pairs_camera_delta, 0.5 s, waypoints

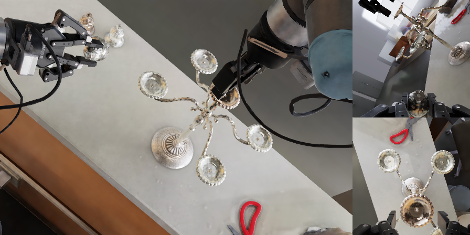R 98 -57 727, -36 42 83, -74 41 -53, 68. L -163 -127 799, 76 2 65, -39 82 42, 34. Camera 847, 36 -42 -83

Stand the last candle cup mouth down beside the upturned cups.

R: position x=+0 y=+0 z=+0 rotation rx=+0.3 ry=+0.4 rz=-0.1 grip=-1 | L: position x=-71 y=+32 z=+78 rotation rx=-34.5 ry=-23.0 rz=-24.3 grip=-34
